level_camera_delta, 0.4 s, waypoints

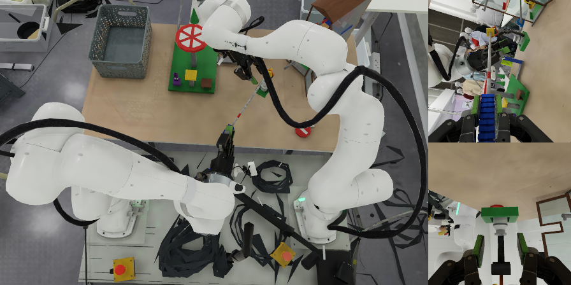R 185 1014 671, 59 71 -40, 56 -1 83, 46. L 67 956 417, 23 3 97, 26 96 -9, 21. Camera 1178, 1 93 37, 100 -1 0

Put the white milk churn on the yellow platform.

R529528481501499499499 L500500500500500500479
